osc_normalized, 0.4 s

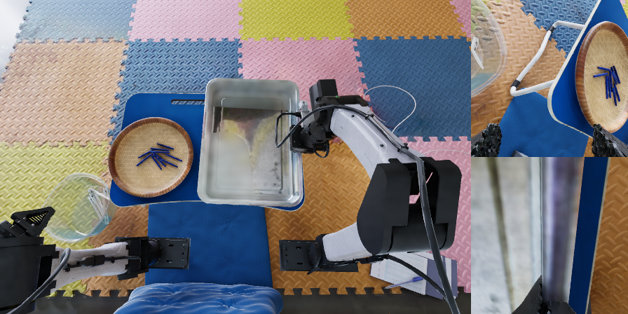R 299 -178 57, 2 19 -98, -2 -98 -19, 3. L 80 464 128, 67 -21 -71, 45 -65 62, 64. Camera 42 1 736, 32 0 -95, 2 -100 0

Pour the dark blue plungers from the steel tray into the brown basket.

[0.061, -0.002, -0.020, -0.021, -0.089, -0.040, 0.53, 0.000, 0.000, 0.000, 0.000, 0.000, 0.000, -0.37]
